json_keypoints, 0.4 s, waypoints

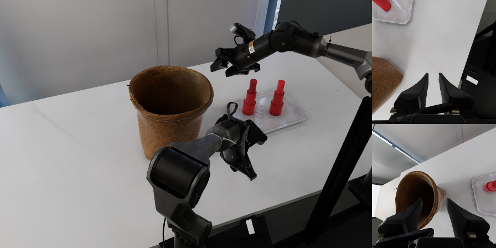R 385 58 279, 52 47 -71, 1 -84 -55, 56. L 152 106 119, 23 -24 -94, -95 -24 -17, 26. Camera -427 464 941, 67 -24 -70, -34 -94 0
{"right": {"points": [322.4, 1.0, 364.8, 384.3, 89.5, 300.3, 385.2, 26.2, 258.6]}, "left": {"points": [124.8, 134.7, 231.9, 130.6, 100.3, 114.9, 174.3, 111.4, 122.7]}}

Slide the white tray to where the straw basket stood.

{"right": {"points": [322.4, 1.0, 364.7, 384.3, 89.7, 300.3, 385.1, 26.0, 258.4]}, "left": {"points": [124.8, 134.7, 231.9, 130.5, 100.3, 114.8, 174.3, 111.5, 122.7]}}
